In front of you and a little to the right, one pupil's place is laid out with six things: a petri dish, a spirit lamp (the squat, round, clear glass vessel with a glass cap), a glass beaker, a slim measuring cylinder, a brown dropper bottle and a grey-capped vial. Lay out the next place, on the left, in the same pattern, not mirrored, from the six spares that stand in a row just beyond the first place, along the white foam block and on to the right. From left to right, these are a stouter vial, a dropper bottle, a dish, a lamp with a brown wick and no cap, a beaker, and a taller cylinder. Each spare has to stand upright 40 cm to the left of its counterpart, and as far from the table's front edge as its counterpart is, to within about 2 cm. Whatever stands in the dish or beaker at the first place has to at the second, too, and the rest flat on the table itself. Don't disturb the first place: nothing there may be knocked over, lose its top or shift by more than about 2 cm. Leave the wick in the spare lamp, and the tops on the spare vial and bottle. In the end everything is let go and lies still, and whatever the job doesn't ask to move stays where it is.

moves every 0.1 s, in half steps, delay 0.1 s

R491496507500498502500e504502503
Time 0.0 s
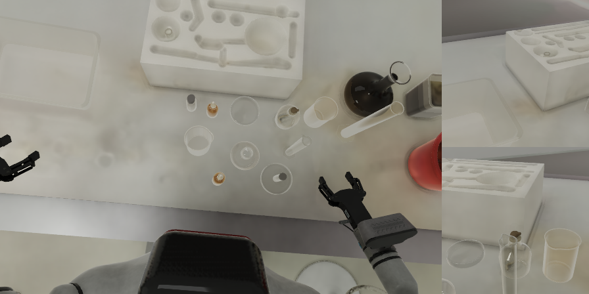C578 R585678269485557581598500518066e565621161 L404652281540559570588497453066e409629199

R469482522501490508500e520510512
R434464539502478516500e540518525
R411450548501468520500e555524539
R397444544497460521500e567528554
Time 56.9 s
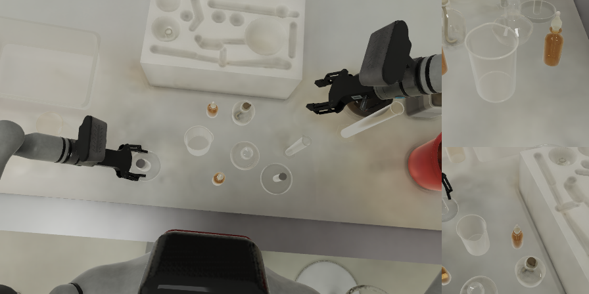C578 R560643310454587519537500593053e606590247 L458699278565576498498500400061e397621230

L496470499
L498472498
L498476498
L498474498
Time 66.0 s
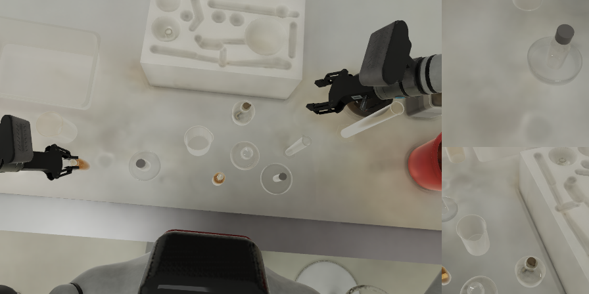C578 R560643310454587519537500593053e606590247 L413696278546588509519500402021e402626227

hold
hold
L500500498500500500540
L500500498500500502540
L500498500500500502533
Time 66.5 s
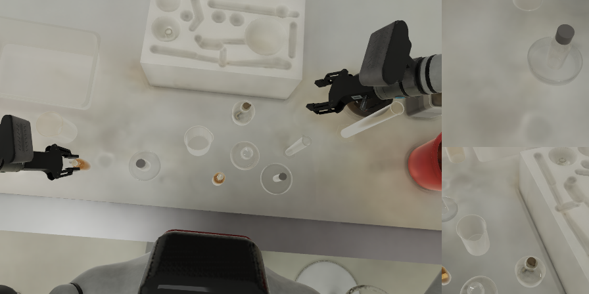C578 R560643310454587519537500593053e606590247 L413696278546588509519500402038e402626227

L500498498500500500514
L500488498
L498478500
L498470502
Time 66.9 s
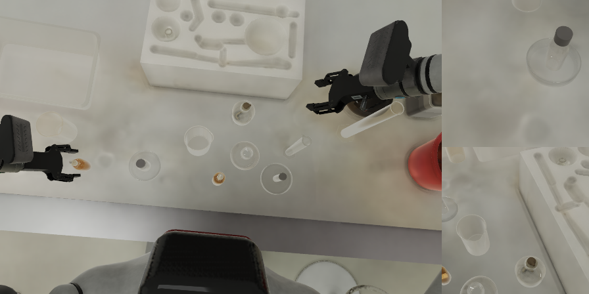C578 R560643310454587519537500593053e606590247 L413695277546588508519500402061e402626227

L498468502
L498468500
L498480500
L498492500e489490493
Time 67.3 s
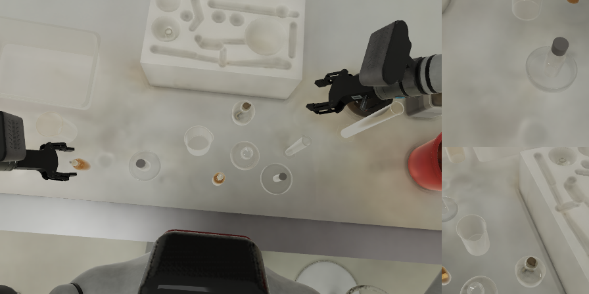C578 R560643310454587519537500593053e606590247 L413689278546588509519500402061e400625227

Le491492493
L494498503
hold
hold
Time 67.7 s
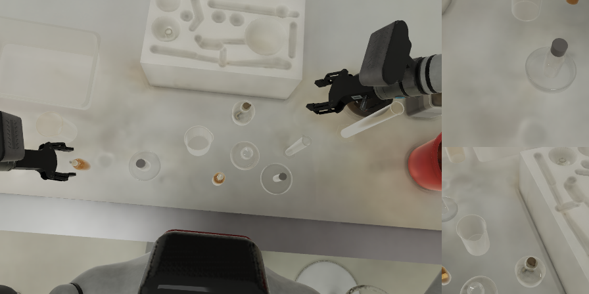C578 R560643310454587519537500593053e606590247 L413689278546588509519500402061e399624227

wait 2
L509502511e503500506
L537508540501498496500e509504521
L579512579505498491500e522510542
L621514609505498489500e534512562
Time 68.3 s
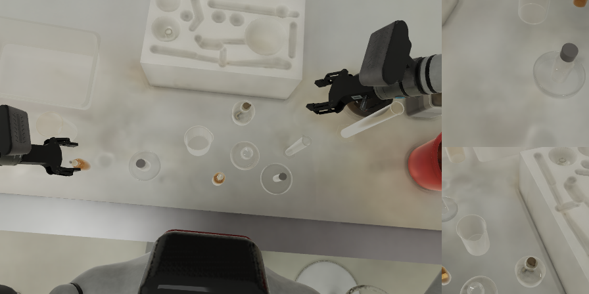C578 R560643310454587519537500593053e606590247 L417690283547588510520500402061e401625230

L662510626506498487500e548512576
L697500632508498485500e559508585
L724490622506498483500e570502588
L744478606504500481500e580494588
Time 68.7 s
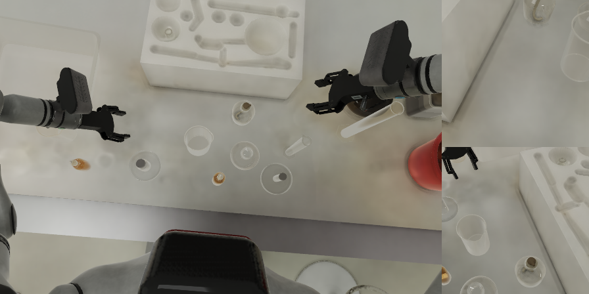C578 R560643310454587519537500593053e606590247 L451692308554583514524501403061e411626244

L752468580504502483500e587488583
L749462553504502485500e590484571
L731462525504502485500e586480557
L702464504504504487500e578480544
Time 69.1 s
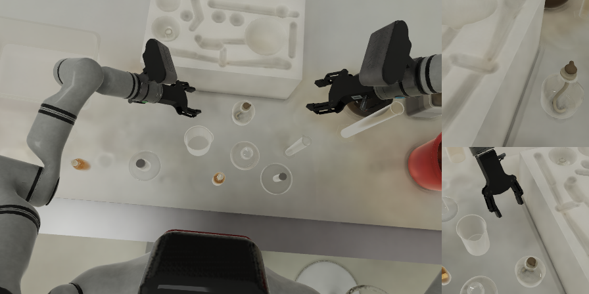C578 R560643310454587519537500593053e606590247 L499686322562577516525500403061e427624260

L664468491505504489500e569480533
L623474486503504494500e553484523
L573486489e534488514
L530494496e515496506
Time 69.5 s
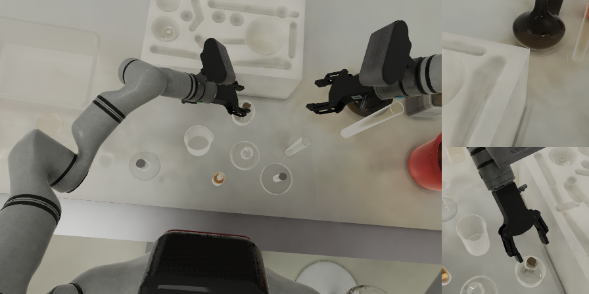C578 R560643310454587519537500593053e606590247 L529680321567572516524500403061e439620266

L506502499
hold
hold
hold
